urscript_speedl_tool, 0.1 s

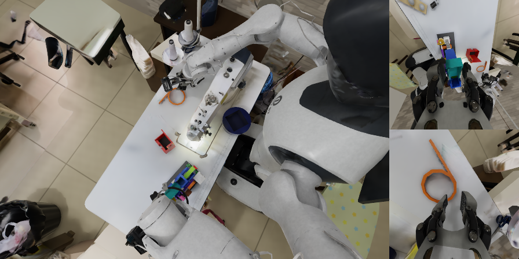R -101 950 487, -47 88 2, -34 -20 92, 31. L -107 663 -86, -21 98 5, -68 -18 71, 36. Camera 1017, 0 97 24, 100 0 0

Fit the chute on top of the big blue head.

speedl(in_tool([0.000, 0.000, 0.000, 0.00, 0.00, 0.00]), a=5) # right
rq_move(187) # right
speedl(in_tool([0.000, -0.001, 0.007, -0.06, -0.12, -0.02]), a=5) # left
rq_move(255) # left
